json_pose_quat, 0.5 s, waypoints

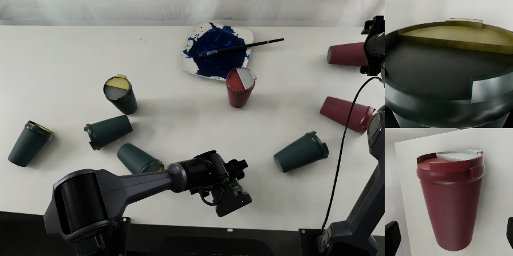R 570 -454 113, 49 -7 -87, -87 2 -49, 99. L 161 -21 60, 10 -11 -99, -46 88 -15, 78. Camera -2 -13 843, 38 10 -92, 6 -99 -8
{"right": {"position": [0.570, -0.454, 0.113], "rotation": [0.158, -0.669, 0.697, -0.203], "gripper": 0.099}, "left": {"position": [0.161, -0.021, 0.060], "rotation": [0.035, -0.238, 0.968, -0.067], "gripper": 0.078}}

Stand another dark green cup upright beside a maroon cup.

{"left": {"position": [0.257, -0.110, 0.113], "rotation": [0.035, -0.511, 0.818, -0.261], "gripper": 0.060}}
